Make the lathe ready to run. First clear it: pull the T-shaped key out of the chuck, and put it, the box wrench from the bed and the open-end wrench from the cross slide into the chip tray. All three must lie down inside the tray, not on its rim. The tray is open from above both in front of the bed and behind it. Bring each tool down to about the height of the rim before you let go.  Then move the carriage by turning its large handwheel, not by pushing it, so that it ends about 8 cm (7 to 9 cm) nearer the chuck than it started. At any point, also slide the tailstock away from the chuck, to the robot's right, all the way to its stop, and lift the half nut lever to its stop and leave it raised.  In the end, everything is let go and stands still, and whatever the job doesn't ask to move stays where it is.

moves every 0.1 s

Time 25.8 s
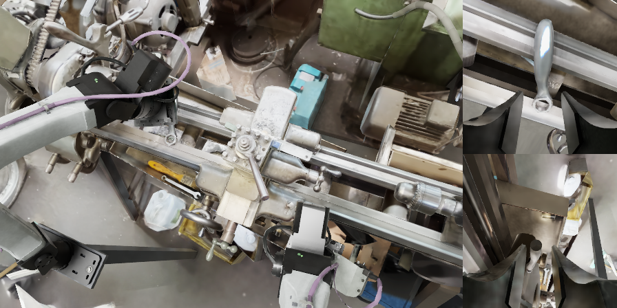C571 R507695260521597512460520411030 L429676333499589545600501500046

R500499502
hold
hold
R501489480495496505500 L504509505501501498500
R503478458490492509500 L507518510503501497500
R523453459483487498470 L506529510502501497500
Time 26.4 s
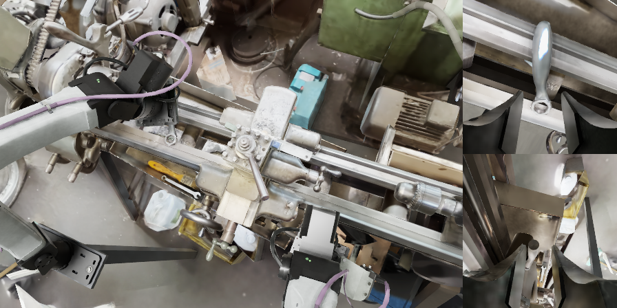C571 R510691257519598511461518409023 L430678334499589545600501500046

R539433466477483486470 L503538509
R550426494475479469485 L498537504500501500500
R558429507475479455500 L496531502499501500500
R553446518477482446500 L498519503500501499491
R547455531481483441500 L499511503501501499491
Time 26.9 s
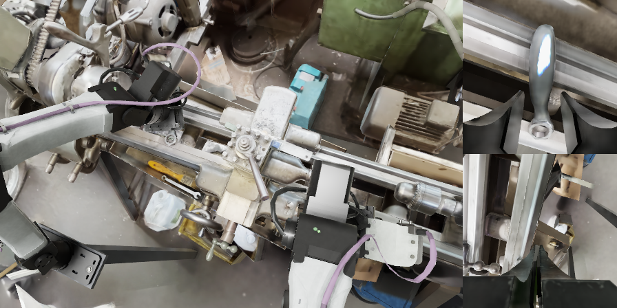C571 R527665268556582507492514401000 L429688334498590544600502500041

R540462539486485441500 L499508502500501499460
R538462549492486442500 L499508501500501499463
R537470545496489452500 L498508501500501499479
R537477536497492462500 L498508500500501499481
R535488516496498476500 L496494495498504501481
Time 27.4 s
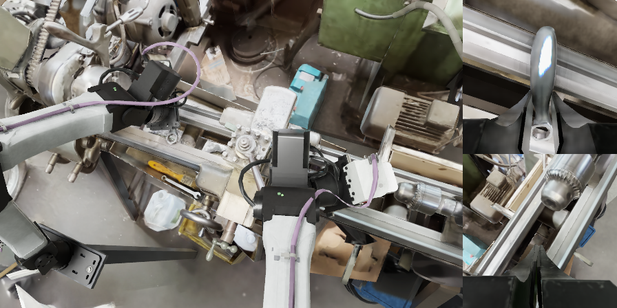C571 R537658284589543517518502402000 L430688336499589546600501501021

R531497503495502487500 L494479488496507503481
R524498497497504492500 L499461485499520503490
R516500494498504494500 L505443483503531501490
R508501495498502495500 L506445477507545499490
R506502493498502496500 L505456473509554499490
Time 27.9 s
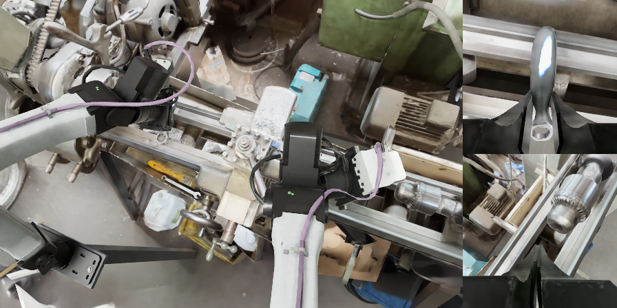C571 R543656287591538517519499402000 L428679331509589545596504473021

R506503492497503497500 L501476465508560501490
R506503491497503497500 L503486466508563501490
R505502493498503497500 L505487467509563500490
R504503494498502498500 L507483469510564497490
R502501497 L508480471511563496490
